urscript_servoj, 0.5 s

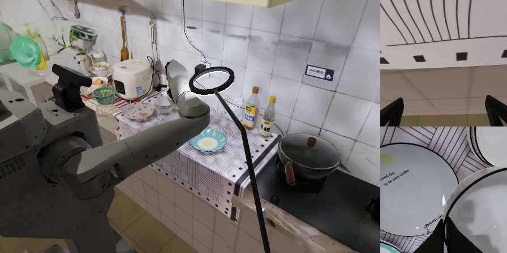R joints -97 -16 92 70 -4 -23 84, 695 77 138, 12 8 -99, 85 51 15, 3. L joints -32 7 4 -120 0 27 -2, 429 290 -217, 87 9 -48, 1 -99 -16, 89. Torso joints -520. Base. Camera -219 -811 838, 63 54 -56, 65 -76 0
servoj([-1.6896, -0.2812, 1.5982, 1.2288, -0.0764, -0.4059, 1.4711]) # right
rq_move(246) # right
servoj([-0.5575, 0.1298, 0.0623, -2.0877, -0.0080, 0.4774, -0.0343]) # left
rq_move(3) # left
set_torso([-0.520])
set_base([0.000, 0.000, 0.0000])

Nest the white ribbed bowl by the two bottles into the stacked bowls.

servoj([-1.6896, -0.1954, 1.5969, 1.1645, -0.0765, -0.4093, 1.4709]) # right
rq_move(255) # right
set_base([0.000, 0.000, -0.0003])
